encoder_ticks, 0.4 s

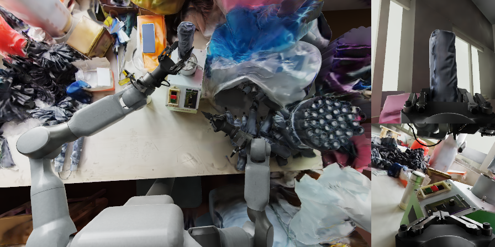R joints 93 -48 -127 101 21 16 -59, 442 -261 219, 60 76 -24, 77 -48 42, 0. L joints -16 -71 66 -78 -73 -26 -12, 663 -198 450, 61 -74 28, -77 -63 0, 48. Camera 337 -177 1082, 6 0 -100, -5 -100 0
3111,1501,605,3200,2283,2227,1379,0,1868,1242,2800,1166,1213,1747,1908,48

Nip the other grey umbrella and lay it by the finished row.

3111,1501,605,3200,2283,2227,1379,0,1873,1233,2793,1181,1220,1735,1914,5
